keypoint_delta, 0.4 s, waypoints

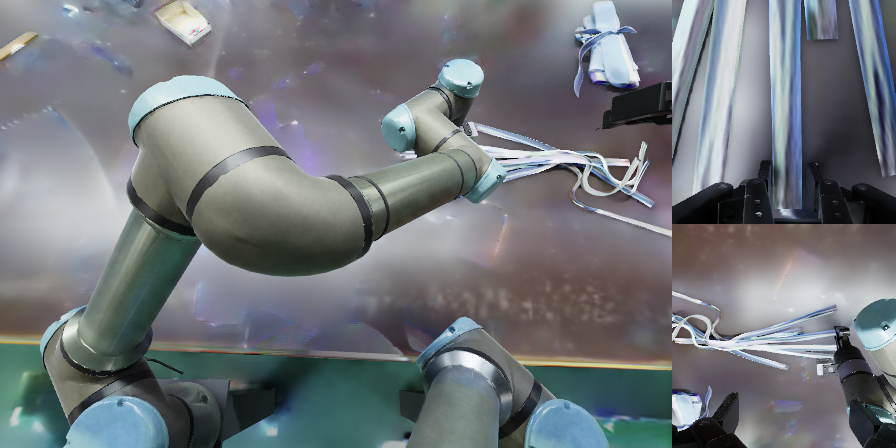R 375 326 288, 3 87 49, -100 2 4, 88. L 221 752 490, 0 100 0, 16 0 -99, 32. Camera 765, 0 91 42, 100 0 0

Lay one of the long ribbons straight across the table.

R500500500445501502555499498 L499495499495500532505500469
